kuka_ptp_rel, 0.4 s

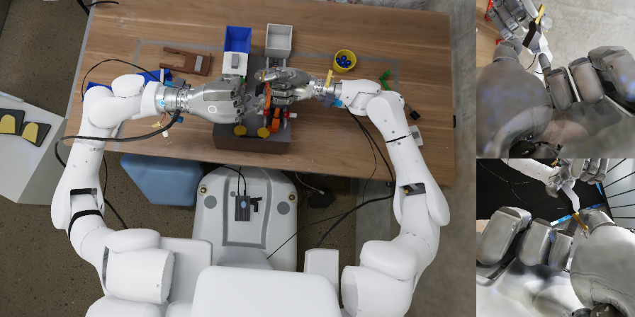R joints -30 -44 -27 -99 82 -46 43, 449 12 375, -46 68 58, -18 -71 68, 3, tips -54 -154 231, -53 -164 231, -29 -143 139, -8 -144 134, 11 -149 126. L joints 46 48 -4 -126 85 -57 39, 396 28 378, 67 -60 -45, -21 -73 65, 29, tips -65 147 220, -63 186 222, -33 153 124, -12 156 120, 8 161 112. Camera 107 43 1037, 20 2 -98, 8 -100 0

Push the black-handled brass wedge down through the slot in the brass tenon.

R: GRIP(0.0)
L: PTP_REL {A1 -2.16, A2 -0.70, A3 2.91, A4 0.82, A5 1.90, A6 0.42, A7 -0.09}
L: GRIP(31.9)
